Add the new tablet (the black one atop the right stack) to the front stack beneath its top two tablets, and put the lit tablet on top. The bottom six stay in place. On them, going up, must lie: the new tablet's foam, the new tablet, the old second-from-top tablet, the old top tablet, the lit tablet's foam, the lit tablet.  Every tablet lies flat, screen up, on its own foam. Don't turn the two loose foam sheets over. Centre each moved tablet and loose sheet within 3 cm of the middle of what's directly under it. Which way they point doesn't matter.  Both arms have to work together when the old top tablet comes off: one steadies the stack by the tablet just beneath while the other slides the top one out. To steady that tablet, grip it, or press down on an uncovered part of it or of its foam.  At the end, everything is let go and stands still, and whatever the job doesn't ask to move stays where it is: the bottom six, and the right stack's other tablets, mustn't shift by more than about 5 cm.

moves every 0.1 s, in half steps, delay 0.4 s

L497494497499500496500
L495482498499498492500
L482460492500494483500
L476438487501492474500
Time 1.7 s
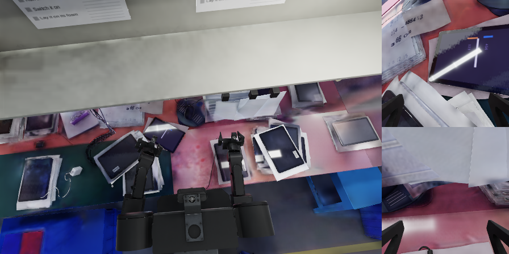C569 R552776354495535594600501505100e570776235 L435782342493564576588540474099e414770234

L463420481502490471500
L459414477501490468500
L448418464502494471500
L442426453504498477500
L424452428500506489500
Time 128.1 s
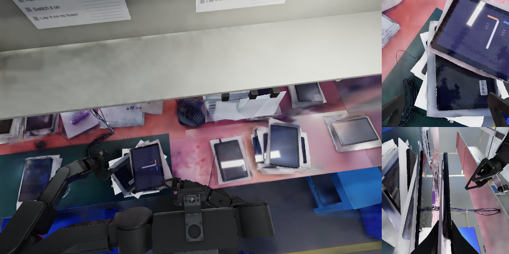C569 R452771282401500515501400501011e574774247 L397749305545582536564499423097e362669225

R464538494
R478534493
R483532494
R482524492
R481524490
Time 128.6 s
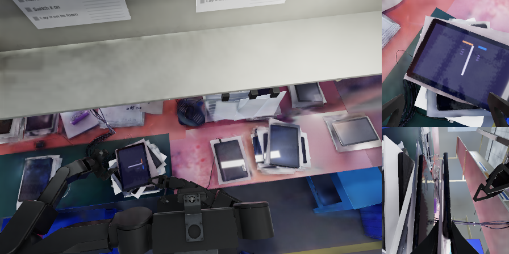C569 R438777284401500512501400502011e559777253 L397749305545582536564499423097e362669225

R481520490
R481520490e488498519
R483516489e490498521
R487514488501494497490
R490512489499496496525
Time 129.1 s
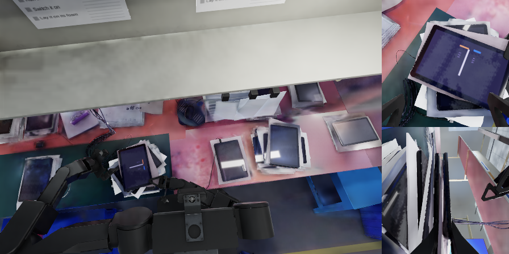C569 R438783285401499512501400501011e558777254 L397749305545582536564499423097e362669225

R490514489499496496525
R490512489499496496521
R491518488498496494500
R495518491
R498516494
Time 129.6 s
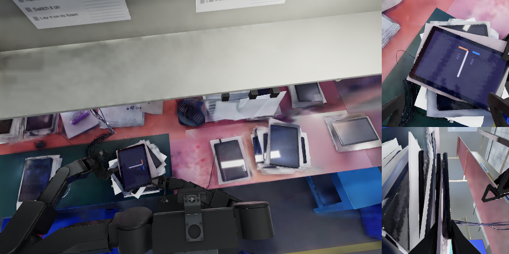C569 R437783285401498512502400500032e558776255 L397749305545582536564499423097e362669225

R509514497
R518508498
R535504496
R551506494
R556502495
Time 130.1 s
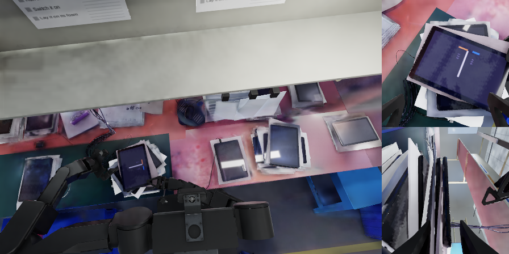C569 R436784283401499510501400500035e558776256 L397749305545582536564499423097e362669225

R554502491
R552500491
R554500495
R559500499
R563500498
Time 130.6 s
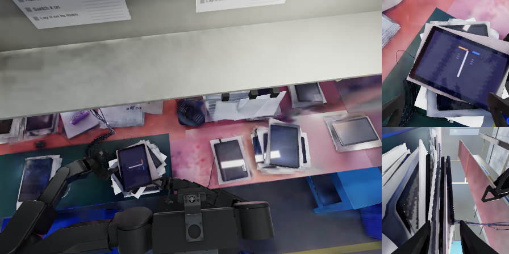C569 R445785282400500509500400500035e567775255 L397749305545582536564499423097e362669225

R569498496
R575496496
R571474495501502502510
R563454496500502500510
R548430497501502502517
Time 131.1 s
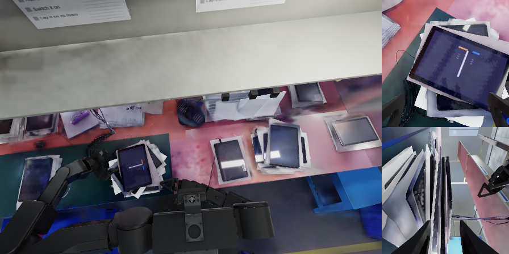C569 R458785280400500509500400500035e578773252 L397749305545582536564499423097e362669225

R540418498503502503512
R529434498501502504511
R521452499501502504505
R515480499e515492501
R511492500e513494501
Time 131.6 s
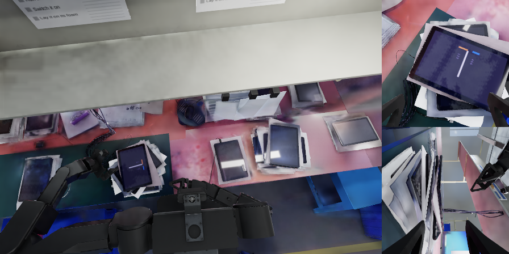C569 R469776279400501508499400500055e589769250 L397749305545582536564499423097e362669225

R508500499
R506498498
R506498498
R506498498
R504500499
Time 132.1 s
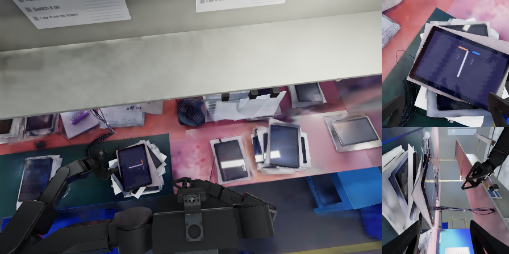C569 R471770280400500509500400500059e592767251 L397749305545582536564499423097e362669225

hold
hold
hold
hold
hold
hold
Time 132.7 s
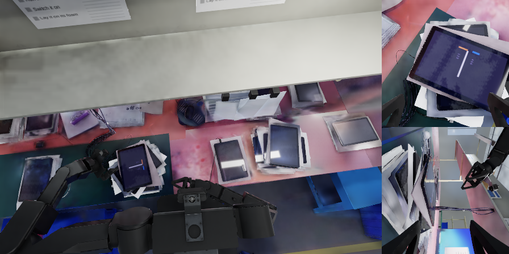C569 R472770280400500509500400500059e593767251 L397749305545582536564499423097e362669225

hold
hold
hold
hold
hold
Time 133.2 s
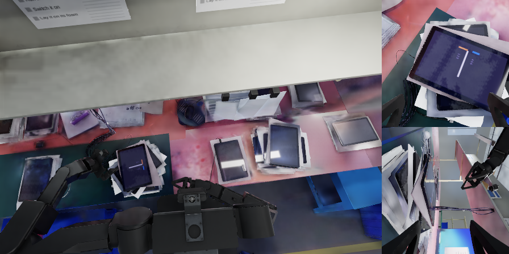C569 R472770280400500509500400500059e593767251 L397749305545582536564499423097e362669225

hold
hold
hold
hold
hold
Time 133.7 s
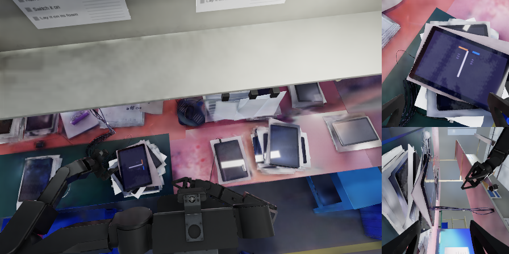C569 R472770280400500509500400500059e593767251 L397749305545582536564499423097e362669225

done
